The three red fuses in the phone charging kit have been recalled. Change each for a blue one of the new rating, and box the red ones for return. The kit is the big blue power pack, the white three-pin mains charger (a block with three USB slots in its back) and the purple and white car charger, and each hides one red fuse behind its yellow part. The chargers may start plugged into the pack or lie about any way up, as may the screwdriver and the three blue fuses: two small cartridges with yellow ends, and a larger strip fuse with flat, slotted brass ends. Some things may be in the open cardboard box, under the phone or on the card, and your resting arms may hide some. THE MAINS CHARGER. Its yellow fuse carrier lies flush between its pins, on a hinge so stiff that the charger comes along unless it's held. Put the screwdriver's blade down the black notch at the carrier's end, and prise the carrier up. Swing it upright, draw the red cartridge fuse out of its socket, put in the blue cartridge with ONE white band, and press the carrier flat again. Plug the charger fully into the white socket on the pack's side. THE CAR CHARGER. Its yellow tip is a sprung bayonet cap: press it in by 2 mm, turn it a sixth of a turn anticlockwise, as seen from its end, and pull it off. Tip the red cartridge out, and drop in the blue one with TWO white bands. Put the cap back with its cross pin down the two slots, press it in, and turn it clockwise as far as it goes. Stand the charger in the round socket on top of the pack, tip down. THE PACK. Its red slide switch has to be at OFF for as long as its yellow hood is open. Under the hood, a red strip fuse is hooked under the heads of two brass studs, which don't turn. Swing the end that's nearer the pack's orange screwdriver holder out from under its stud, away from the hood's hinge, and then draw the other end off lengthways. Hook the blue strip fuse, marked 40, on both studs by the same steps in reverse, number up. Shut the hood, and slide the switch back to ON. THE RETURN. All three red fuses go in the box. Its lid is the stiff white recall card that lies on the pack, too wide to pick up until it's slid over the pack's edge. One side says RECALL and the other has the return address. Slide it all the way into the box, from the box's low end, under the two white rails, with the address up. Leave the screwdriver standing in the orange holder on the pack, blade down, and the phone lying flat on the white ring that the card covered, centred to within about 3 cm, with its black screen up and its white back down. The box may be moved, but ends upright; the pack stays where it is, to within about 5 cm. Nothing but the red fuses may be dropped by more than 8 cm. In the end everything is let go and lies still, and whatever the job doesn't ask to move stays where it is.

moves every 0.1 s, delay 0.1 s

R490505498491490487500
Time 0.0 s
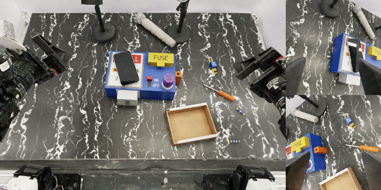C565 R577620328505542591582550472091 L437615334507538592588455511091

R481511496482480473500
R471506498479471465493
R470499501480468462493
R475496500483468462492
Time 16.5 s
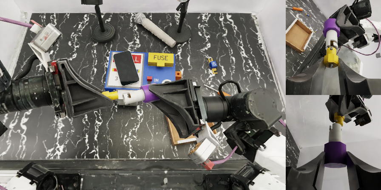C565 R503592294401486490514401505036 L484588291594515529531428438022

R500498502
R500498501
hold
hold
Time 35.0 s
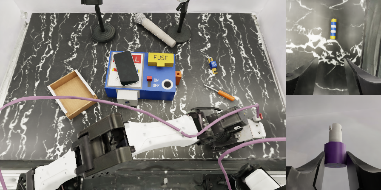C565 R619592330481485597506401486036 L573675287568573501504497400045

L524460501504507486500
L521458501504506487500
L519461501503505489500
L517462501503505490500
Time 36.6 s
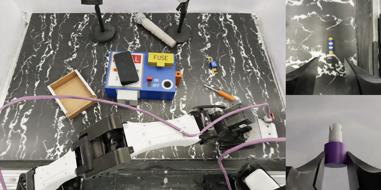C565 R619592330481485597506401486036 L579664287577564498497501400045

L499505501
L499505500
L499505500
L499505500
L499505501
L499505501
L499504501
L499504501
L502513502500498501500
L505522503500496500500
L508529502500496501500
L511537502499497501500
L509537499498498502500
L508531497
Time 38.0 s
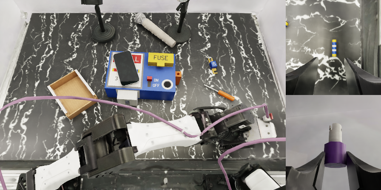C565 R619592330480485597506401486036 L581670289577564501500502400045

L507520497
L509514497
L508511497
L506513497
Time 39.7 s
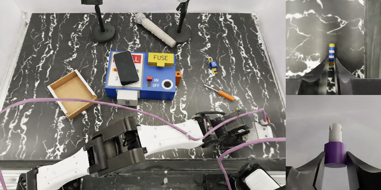C565 R619592330480485597506401486036 L583675288577564501501500400008

L498502500500500501493
L498502500500500501493
L498502500
L498502500
L498502500
L498502500
L498501500
L498502500
L498502500
L498502500
L498502500
L498501500
L498501500
L498501500
L498501500
L498502500
L498501500
L498501500
hold
hold
L499501500
L499501500
L499502500
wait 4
L498495502
L498488505500498500493
L489470510501494498493
L480452513501491496493
L457446518501486495493
R500501500 L444441525501482492493
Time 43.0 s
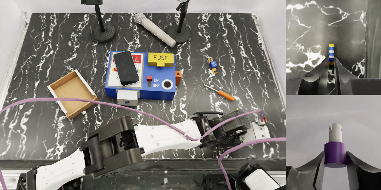C565 R619592330480485597506401486036 L575674288573569504505501400008

R503501500500502501490 L438437532502478488493
R507502500500504503490 L443432537504477484493
R481508500500501505490 L447433536505477482493
R456514500501498508490 L446438533505477483493
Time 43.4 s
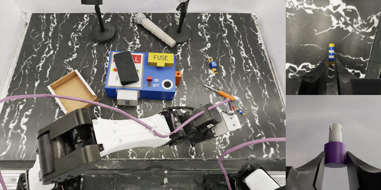C565 R619592330481485597507401486036 L548665294568571519525502403008

R433518498502496508490 L444444530504478485493
R428522497501497509490 L441448529504478487493
R434521498500499509490 L439452527503479489493
R440522500499501510490 L435457525503479491493
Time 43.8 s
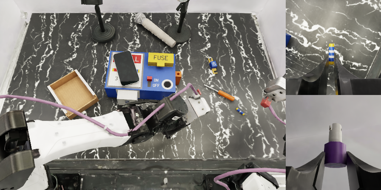C565 R589591328467478592512403481036 L526654301566567534544502410008

R441523502497501510490 L431462521501480494493
R441523504496502510490 L429467519501481496493
R440524506494501509490 L428470517500482497493
R439523506494501507490 L428472515500482497493
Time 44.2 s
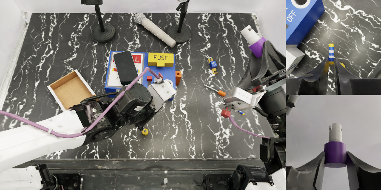C565 R560592326454473585523404482036 L503645306558567546560503420008

R438523506493501505490 L428474514499483498493
R435523507493500504490 L428475513499483498493
R433516505496499503490 L428475514499483498493
R432503503499498504490 L429477513499484498493
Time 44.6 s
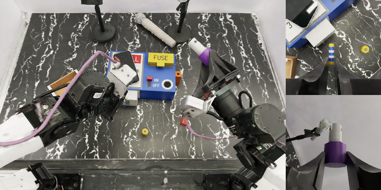C565 R532605326443487581521402499036 L477638312546567558577502436008

R431491502503496506490 L429480510499484498493
R429484501505494508490 L430482507499483498493
R428489503505493508490 L431484503500482498493
R426499504503492507490 L431486502502481498493
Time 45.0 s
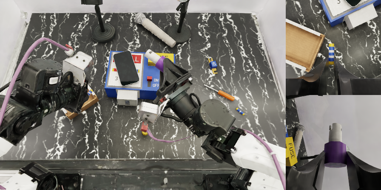C565 R506611326434494575517402506036 L451635314529571564591501458008

R426509506502491505490 L431488500503479498493
R426514507502490505490 L431492499503478499493
R426518508501489504490 L430496498502477499493
R424520507501488504490 L429499498502476499493
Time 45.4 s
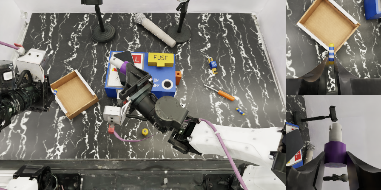C565 R481622328427499569511401511036 L426633312507572569599501488008

R423518505501487505490 L432501498502478499493
R422517504501486506490 L437501499502480499493
R429516504502487508490 L457500502503487499493
R436516504502489509490 L472498506504493500493
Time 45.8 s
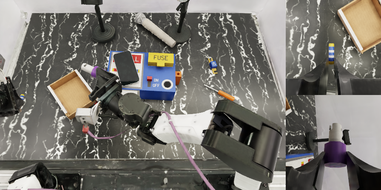C565 R457633331420502560507401514036 L403635308487574566598501519008

R458522502502492509490 L488494510505500500493
R477528500502494508490 L496491512507503501493
R491535497501496506490 L497490512507503501493
R496538498500498505490 L498490513507503501493
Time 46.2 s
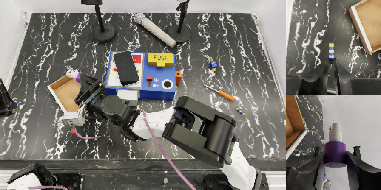C565 R447647332417503555506401515036 L401637307486576564598500521008

R498535498498498500490 L498490513507503501493
R499531498496499495490 L498490513507503501493
R503514497493499487490 L498490512507502502493
R506506496490499479490 L497490511506502502493
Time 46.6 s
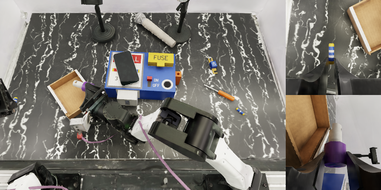C565 R448660332417511555499402518036 L401636309487575565598499520008

R511505494487499470490 L497492508505501502493
R514504493486499465490 L498494505503501501493
R514503493485499464490 L499496502
R514503493485499463490 L499498500
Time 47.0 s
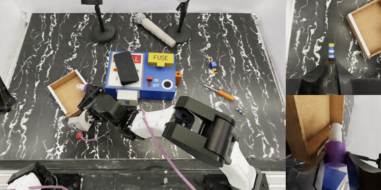C565 R449661331425541552471409530036 L400635311488572568598500518008

R513502493485499462490 L500498500
R513501492485499461490
R502491496488499467490
R492488502490500472490
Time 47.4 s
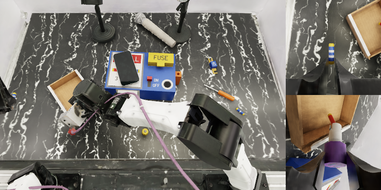C565 R447653331439565545447424538036 L400635311488572568598500518008

R499508500492500477490
R511527496493501480490
R523536492493501482490
R517528494496501488490
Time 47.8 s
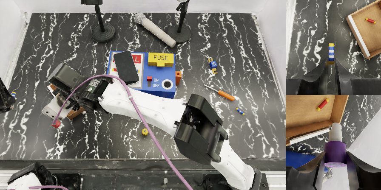C565 R444650332449575541437434541036 L400634311487571569598500518008

R509518497498501493490
R505512500499500496490
R503510500
R502508500
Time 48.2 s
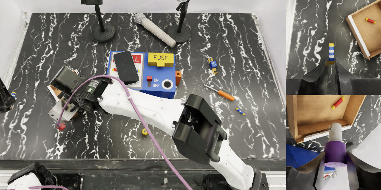C565 R446654331453579540434439543036 L400634311487571569598500518008

R501505501
R500501501
hold
hold
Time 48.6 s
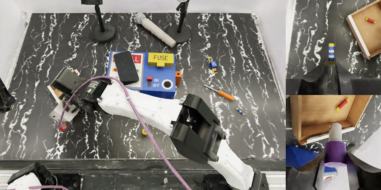C565 R446655331454579539433440543036 L400634311487572569598500518008

R503493499499501500490 L504491494498506503493
R506486497498502499490 L508481490496512506493
R504463499498504504490 L511455491498519512493
R501438503498506511490 L513437494500524515493
R501415502498510520490 L515427495501527517493
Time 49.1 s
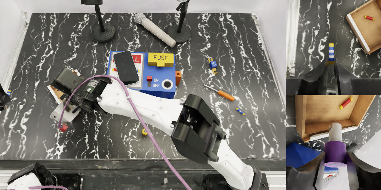C565 R447652331455581539432441544036 L401621310488570571599510507008

R505401498497512527490 L515428495500528517493
R509389494495513532490 L516433492498528518493
R509378494495513536490 L517436491497528518493
R506369496495512543490 L518438493497528521493
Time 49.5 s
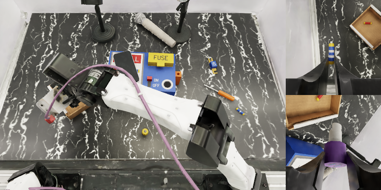C565 R448629330444571543451430552036 L404592309491562578594532486008

R502365498496511549490 L519437494498528523493
R514375492495510554490 L530449494499531526493
R525381486494508559490 L537460494498532528493
R543402476493505561490 L548483493496535529493
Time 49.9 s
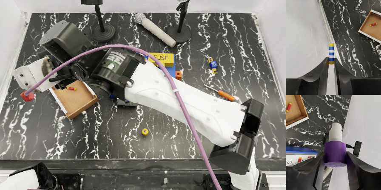C565 R451602329427548548487421559036 L413571311501557582575554461008

R552415470493503563490 L553491492496535529493
R559432465495499564490 L556501492498535530493
R561441461496495564490 L557503494500535530493
R566448457499490563490 L556503496504535530493
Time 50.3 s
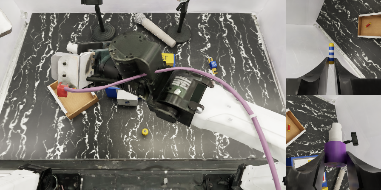C565 R472593320415516550526430566036 L436567307523560577534569436008

R570448453502487563490 L557502499507535529493
R573450449505483560490 L558500500510536528493
R576453446508480556490 L561500501512537528493
R572461453510482547490 L563499500514537526493
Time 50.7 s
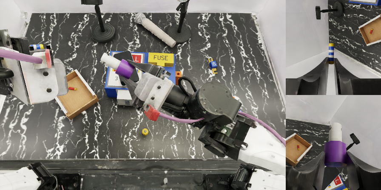C565 R495592309414476545551451571036 L456568304538564567487575436008

R567472458511484538490 L566497500516538525493
R548477467510487527490 L567494499519539522493
R533483474509489519490 L568492498521541520493
R516483479507491512490 L567491500521537516493
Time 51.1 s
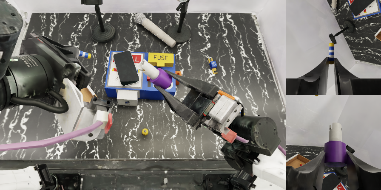C565 R512590303421451537558462572036 L476569302548567557446574459008

R509487484505493508490 L568492501520534513493
R504491487503494505490 L559502499515526509493
R504494491502496504490 L550511495510520507493
R503496493502497503490 L534513494506513504493
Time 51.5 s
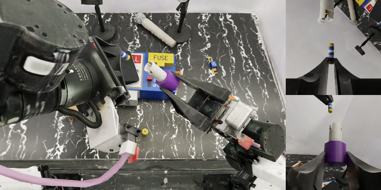C565 R513587300422446532556463574036 L493570302554566552429569487008

R503498494501498502490 L524513495504508503493
R503499495 L514507498503504500493
R502499497 L509504499502503499493
R502499498 L506501500
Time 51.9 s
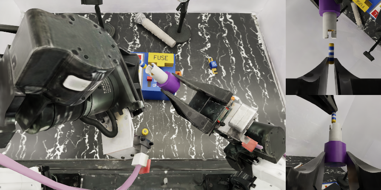C565 R514587299423444530556463574036 L498574301555567550426567492008

L503499500
L502499500
L502500500
hold
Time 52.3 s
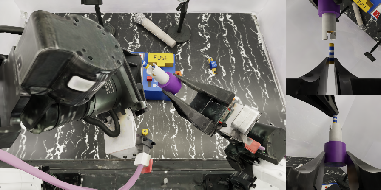C565 R514586299423444530556463574036 L499573301556566550426567493008

hold
hold
hold
hold
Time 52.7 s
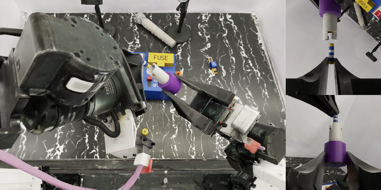C565 R514586299423444530556463574036 L499573301557565550427568495008

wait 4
L501501500496499500493
L502500500492499499493
L502500500492499499493
L502502500494499499493
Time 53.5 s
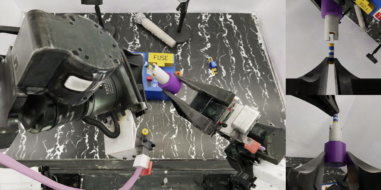C565 R514586299423444530556463574036 L500572301559565548428569494008

L500505499496498500493
L500503499497498500493
L502505499497498500493
L504508499497498500493
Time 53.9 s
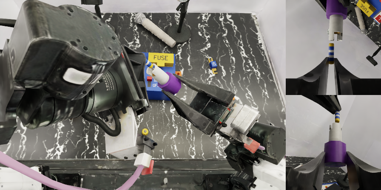C565 R514587299423444530556463575036 L500572300560565547429570493008

L505511498497498500493
L507514497497498501493
L507510497
L505504498
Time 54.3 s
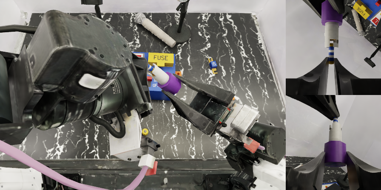C565 R514587299423444530556463575036 L502576300558568545427568492008

L503501500500497498493
L502500501500497498493
L501499500500497498493
L501499500500497498493
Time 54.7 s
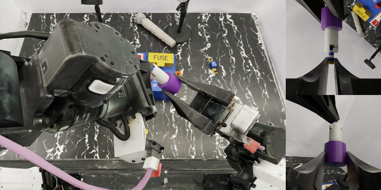C565 R514587299423444530556463575036 L503577300558568545427568492008

L502499500500497498493
L502499500500498498493
L503501499499498498493
L504503498
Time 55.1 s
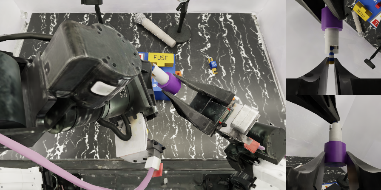C565 R514587299423444530556463575036 L503577300558568546427568492008

L503503498
L502501498
hold
L499497499499498498493
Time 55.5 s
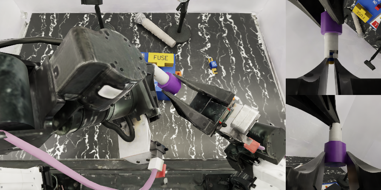C565 R514587299423444530556463575036 L504579300558568545427567492008

L499497499
L499497499
L499497499
L499497499
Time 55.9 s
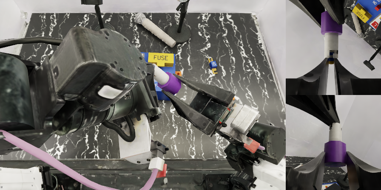C565 R514587299423444530556463575036 L504579300558568545427568491008

L499498499
L499498499
L499498499
L500498499
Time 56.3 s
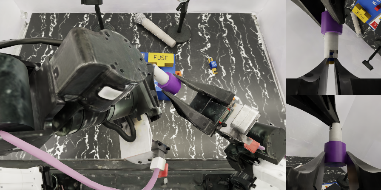C565 R514586299423444530556463574036 L504578299558568546428568490008

L500498499
L499498499
L499498499
L500498500
hold
L500498499
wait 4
L496505498499500503517
L492511497497501505517
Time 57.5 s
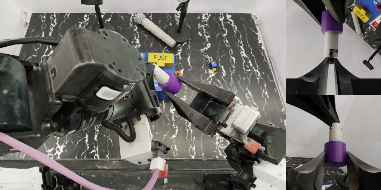C565 R514586299423443530556463574036 L504578299558567546428569490009

L482497500494494501515
L472483505491488496500
R499501500500499500490 L489488499483480490534
R498503501499499499490 L511507493474475488534
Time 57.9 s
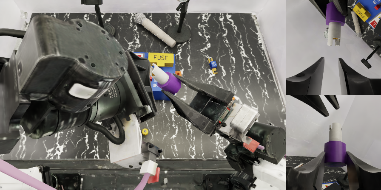C565 R514587299423444531556464575036 L498568298562563547436575484033

R518501514500508499490 L522553493466471496524
R539497525501516500490 L521584496461468502500
R556494534503524501490 L507600500460464506500
R560493534504525501490 L501600500462461505500
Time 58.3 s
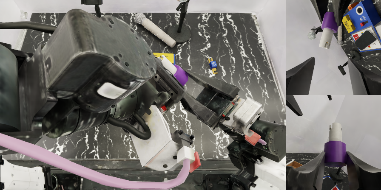C565 R524586307429444543568464564036 L504583294554574539448566446058

R556497534502524500490 L502596502464459504500
R555500537501524500490 L504594504466457503500
R550502534500521499490 L505594505468456504500
R545502532500519499490 L505597503469456506500
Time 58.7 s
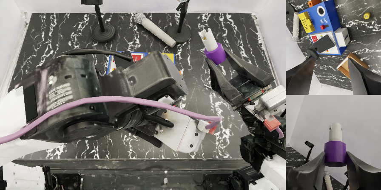C565 R544586320446443562584463539036 L504608294538588530472542414058

R531498521501513500490 L504596502471455507500
R518491510504507500490 L502595501472454508500
R507485500506502500490 L500594501475454510500
R503481495508501500490 L497594501476454512500
